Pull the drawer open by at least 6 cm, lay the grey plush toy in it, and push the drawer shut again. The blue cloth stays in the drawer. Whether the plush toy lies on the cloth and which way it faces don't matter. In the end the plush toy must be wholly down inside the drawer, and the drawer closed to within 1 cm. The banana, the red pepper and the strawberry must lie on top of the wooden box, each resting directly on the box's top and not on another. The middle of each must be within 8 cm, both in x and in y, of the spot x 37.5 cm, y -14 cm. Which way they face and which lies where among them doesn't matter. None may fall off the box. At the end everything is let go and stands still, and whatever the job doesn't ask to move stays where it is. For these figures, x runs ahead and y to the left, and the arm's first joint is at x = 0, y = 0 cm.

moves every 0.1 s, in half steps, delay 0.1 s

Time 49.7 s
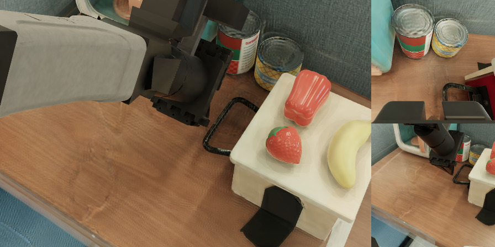C556 R509648348543578545582487445000

R467402490506496510540
R464374470509494516540
R468382452507496518540
R465410442499496520540
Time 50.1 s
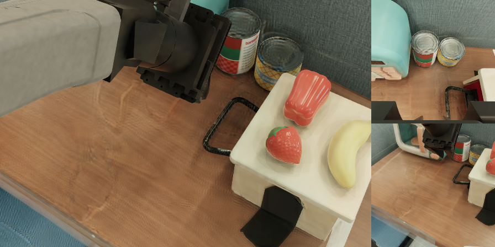C556 R505630350540575554585493447038

R475462443491498520528
R478498451485498519517
R484518463485500515500
R491520474486500509500
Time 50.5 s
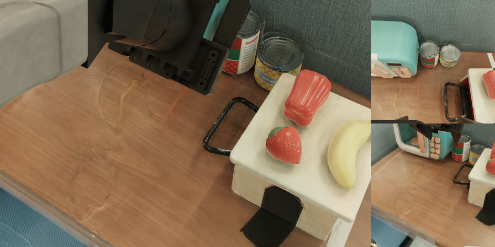C556 R502619345534575556586499449075

R499512482492502504500
R503508488494502502500
R504506492
R506504492
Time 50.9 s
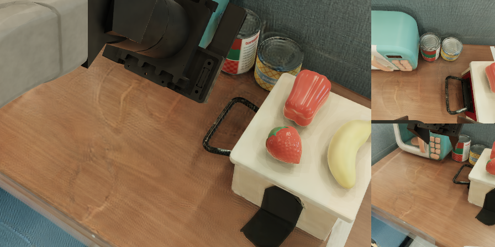C556 R500620343532578554586500449075

R506504494
R506504496
R502504498
R502504500
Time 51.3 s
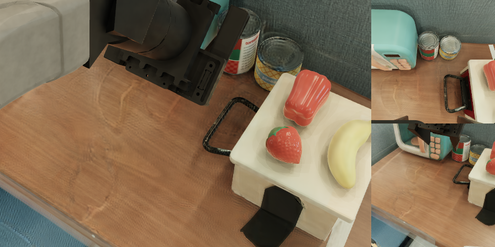C556 R501620342532579553586500448075

hold
hold
R502504500
hold
hold
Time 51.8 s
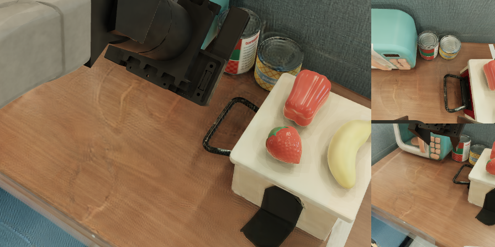C556 R501620342532579553585500448075

hold
hold
hold
hold
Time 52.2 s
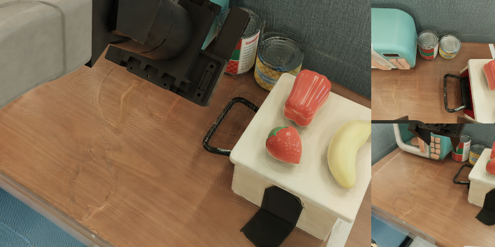C556 R501621342532579552586500448075

hold
hold
hold
hold
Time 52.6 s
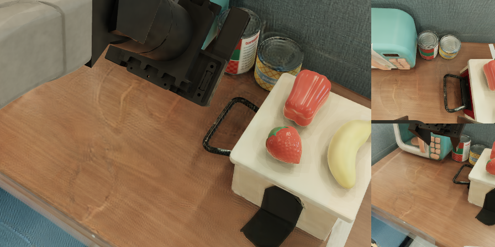C556 R501621342532579552586500448075

hold
hold
hold
hold
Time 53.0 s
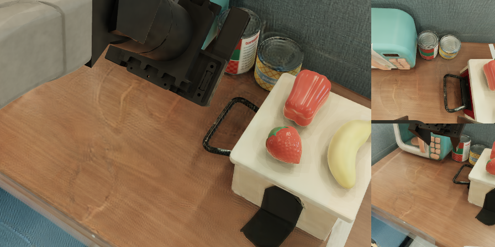C556 R501621342532579552586500448075

done
